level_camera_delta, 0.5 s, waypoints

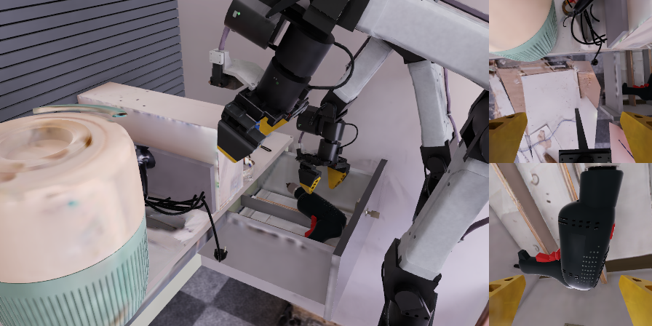R 212 634 941, -15 96 -22, 76 26 60, 94. L 8 277 537, -40 89 23, 51 0 86, 94. Camera 591, 0 51 86, 100 0 0

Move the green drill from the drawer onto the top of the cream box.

R499580500491501513500
